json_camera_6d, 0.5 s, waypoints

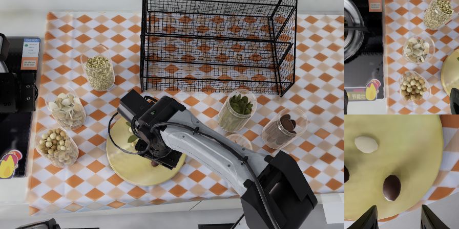R -30 105 811, -5 40 91, 91 40 -13, 43. L -314 -42 618, -6 -8 100, 100 -1 6, 98. Camera 878, 7 -37 -93
{"right": {"position": [-0.030, 0.105, 0.811], "rotation": [0.417, -0.823, 0.385, 0.908, 0.399, -0.130], "gripper": 0.043}, "left": {"position": [-0.314, -0.042, 0.618], "rotation": [-0.007, -0.997, -0.079, 0.998, -0.012, 0.060], "gripper": 0.098}}

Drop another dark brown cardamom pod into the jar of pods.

{"right": {"position": [-0.041, 0.108, 0.824], "rotation": [0.473, -0.798, 0.374, 0.878, 0.460, -0.131], "gripper": 0.043}, "left": {"position": [-0.314, -0.042, 0.618], "rotation": [-0.007, -0.997, -0.079, 0.998, -0.012, 0.060], "gripper": 0.098}}
